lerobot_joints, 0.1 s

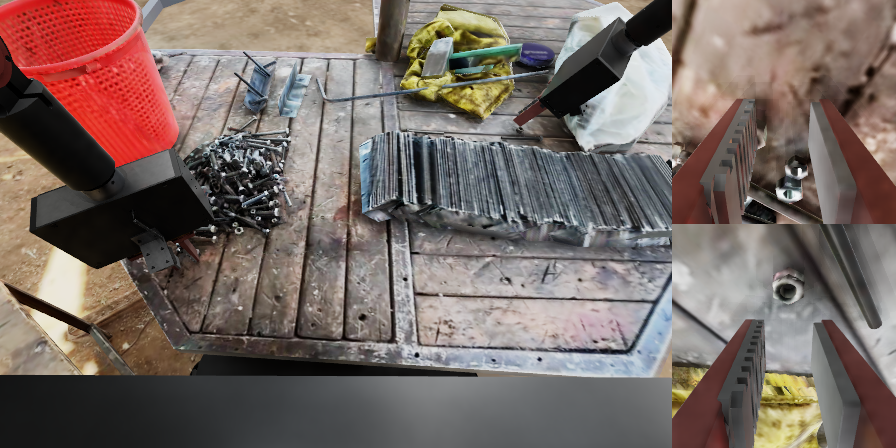R joints 32 69 -49 -63 -33 -57 -35, 602 -350 36, 23 31 -92, -80 59 0, 17. L joints -87 101 78 -132 -20 -42 -23, 315 212 18, 3 -7 -100, -43 90 -7, 20. Torso joints 132. Base. Head 0 57. Camera 109 0 417, 55 0 -84, 0 -100 1
{"right_j1.pos": 31.5, "right_j2.pos": 69.3, "right_j3.pos": -48.8, "right_j4.pos": -62.8, "right_j5.pos": -32.8, "right_j6.pos": -56.8, "right_j7.pos": -35.5, "right_grip.pos": 25, "left_j1.pos": -87.2, "left_j2.pos": 100.8, "left_j3.pos": 78.4, "left_j4.pos": -131.8, "left_j5.pos": -20.1, "left_j6.pos": -42.4, "left_j7.pos": -23.1, "left_grip.pos": 28, "t1.pos": 132.1, "forward.pos": 0.0, "left.pos": 0.0, "turn_left.pos": 0.0, "pan.pos": 0.0, "tilt.pos": 57.4}

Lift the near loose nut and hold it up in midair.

{"right_j1.pos": 31.5, "right_j2.pos": 69.3, "right_j3.pos": -48.8, "right_j4.pos": -62.8, "right_j5.pos": -32.8, "right_j6.pos": -56.8, "right_j7.pos": -35.5, "right_grip.pos": 25, "left_j1.pos": -87.7, "left_j2.pos": 101.9, "left_j3.pos": 78.0, "left_j4.pos": -130.2, "left_j5.pos": -20.0, "left_j6.pos": -44.7, "left_j7.pos": -24.1, "left_grip.pos": 29, "t1.pos": 132.1, "forward.pos": 0.0, "left.pos": 0.0, "turn_left.pos": 0.0, "pan.pos": 0.0, "tilt.pos": 57.2}
